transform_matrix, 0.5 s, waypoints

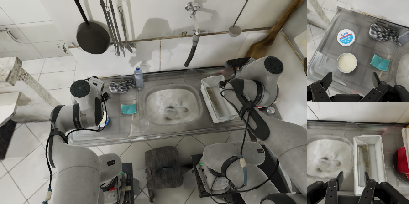R 366 -394 344, 38 3 -92, 4 -100 -2, 50. L 361 313 307, 34 13 -93, 34 -94 0, 89. Camera -104 36 1135, 47 -3 -88, -11 -99 -2
right matrix: 0.923 0.037 0.382 0.366 0.028 -0.999 0.031 -0.394 0.383 -0.018 -0.924 0.344; gripper: 0.050
left matrix: 0.877 0.340 0.338 0.361 0.316 -0.940 0.127 0.313 0.361 -0.005 -0.933 0.307; gripper: 0.089

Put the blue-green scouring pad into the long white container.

right matrix: 0.980 0.071 0.186 0.407 0.070 -0.997 0.014 -0.488 0.187 -0.001 -0.982 0.259
left matrix: 0.565 0.820 0.087 0.405 0.810 -0.572 0.130 0.224 0.157 -0.003 -0.988 0.180
